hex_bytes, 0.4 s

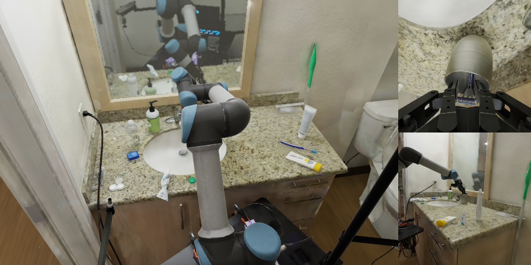R 62 876 1244, 55 79 26, -60 16 78, 27. Camera 995, 0 65 76, 100 0 0

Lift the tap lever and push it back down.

8CC7ED4525858E2A20AD9
